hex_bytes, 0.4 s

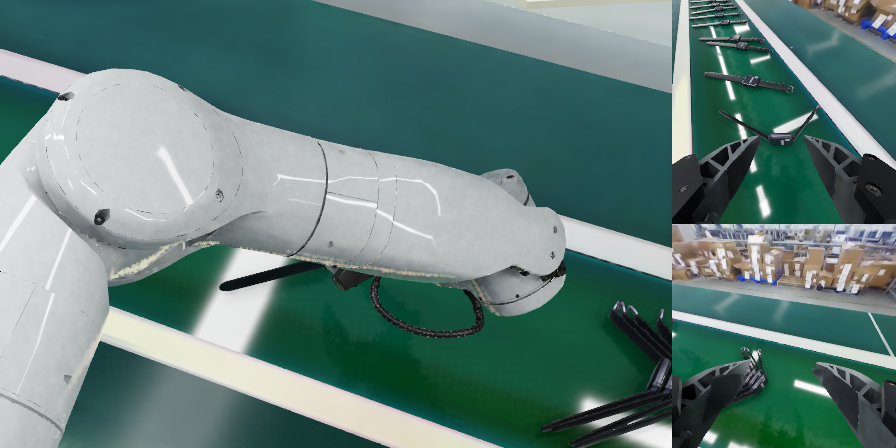R 422 631 235, 8 56 82, 100 1 -10, 79. L 14 710 431, -47 74 48, 72 1 69, 52. Camera 784, 0 85 53, 100 0 0

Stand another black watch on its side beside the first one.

80080080080080080000082C8648598756388C1523
